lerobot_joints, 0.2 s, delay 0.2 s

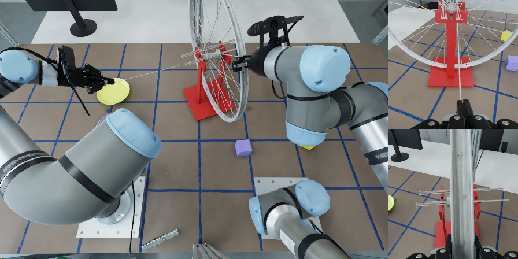R joints 106 -126 118 -135 -87 -3, 358 -116 491, 72 26 -64, 35 -94 0, 24. L joints -38 -70 -114 -122 43 135, 394 340 348, 30 -78 -56, -93 -36 0, 4. Camera -114 24 942, 46 0 -89, 0 -100 0
{"right_j1.pos": 106.5, "right_j2.pos": -126.1, "right_j3.pos": 118.1, "right_j4.pos": -134.7, "right_j5.pos": -86.9, "right_j6.pos": -3.0, "right_grip.pos": 28, "left_j1.pos": -38.2, "left_j2.pos": -69.8, "left_j3.pos": -114.4, "left_j4.pos": -122.2, "left_j5.pos": 43.4, "left_j6.pos": 135.5, "left_grip.pos": 5}

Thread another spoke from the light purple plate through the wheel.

{"right_j1.pos": 106.5, "right_j2.pos": -126.1, "right_j3.pos": 118.1, "right_j4.pos": -134.7, "right_j5.pos": -86.9, "right_j6.pos": -3.0, "right_grip.pos": 0, "left_j1.pos": -39.9, "left_j2.pos": -67.8, "left_j3.pos": -113.4, "left_j4.pos": -124.1, "left_j5.pos": 42.4, "left_j6.pos": 133.9, "left_grip.pos": 0}
